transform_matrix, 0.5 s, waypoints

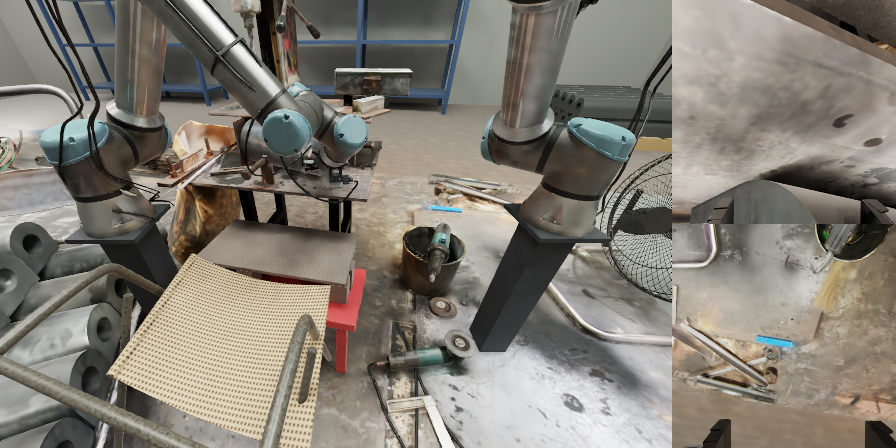R 379 -607 416, 48 0 -88, 0 100 0, 88. L 244 59 33, 75 30 -59, -30 95 11, 83. Camera -560 -1 379, 82 0 -57, 0 -100 0
right matrix: -0.879 -0.003 0.477 0.379 -0.003 1.000 0.000 -0.607 -0.477 -0.001 -0.879 0.416; gripper: 0.088
left matrix: -0.593 -0.297 0.749 0.244 -0.090 0.948 0.304 0.059 -0.800 0.113 -0.589 0.033; gripper: 0.083

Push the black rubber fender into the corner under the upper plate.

left matrix: -0.577 -0.385 0.720 0.277 -0.152 0.917 0.369 0.036 -0.803 0.104 -0.587 0.035; gripper: 0.081
